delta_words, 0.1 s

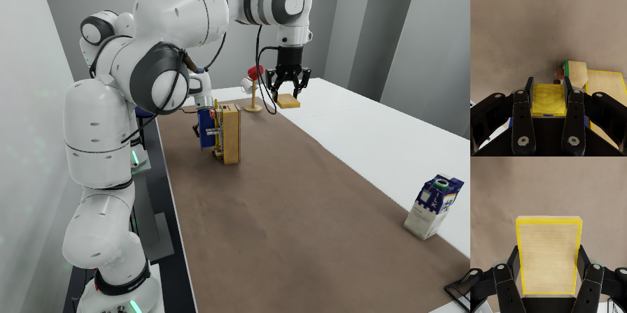R 164 279 803, 0 100 0, 98 0 17, 64. L -130 591 1073, 11 85 -51, 95 5 30, 39. Camera 647, 0 53 85, 100 0 0

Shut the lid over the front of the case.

R right 0 close 40 L right 1 up 5 near 2 tipaway 4 ccw 1 close 39
